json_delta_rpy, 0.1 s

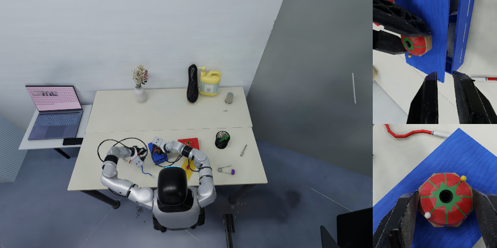R 348 124 77, 27 65 -71, 92 -40 -2, 44. L 317 195 116, 37 -49 -79, -30 74 -60, 14. Camera -195 -49 1213, 54 -1 -84, -5 -100 -1

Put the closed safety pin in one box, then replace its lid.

{"right": {"position": {"x": 0.0, "y": 0.7, "z": -2.6}, "grip": 0.00}, "left": {"position": {"x": -0.1, "y": 0.3, "z": -0.4}}}
